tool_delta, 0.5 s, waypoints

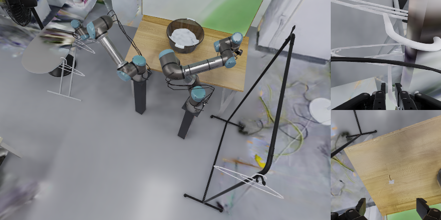R 644 1402 1274, 23 89 40, -85 -1 52, 87. L -722 1817 1866, -8 76 64, -94 -27 21, 20. Camera 1805, 7 89 46, 100 -8 0

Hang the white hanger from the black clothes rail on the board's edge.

R500500500500500500501 L494500463500500500524
